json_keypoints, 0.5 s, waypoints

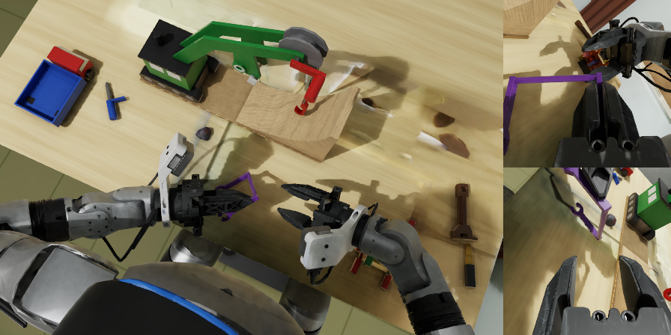R 203 -19 97, 2 92 -40, 79 24 57, 38. L 173 39 117, 49 -86 -12, -48 -39 79, 4. Camera 107 -5 712, 19 9 -98, 43 -90 0
{"right": {"points": [201.4, -129.4, 144.7, 180.6, -26.3, 80.1, 225.9, -12.6, 113.1]}, "left": {"points": [113.6, 142.6, 131.5, 166.8, 34.5, 126.2, 178.3, 43.8, 106.9]}}

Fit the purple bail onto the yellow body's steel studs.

{"right": {"points": [197.7, -127.1, 143.0, 175.0, -23.5, 79.7, 221.3, -9.7, 112.6]}, "left": {"points": [114.0, 127.9, 125.9, 161.4, 17.2, 126.1, 171.4, 23.3, 109.9]}}
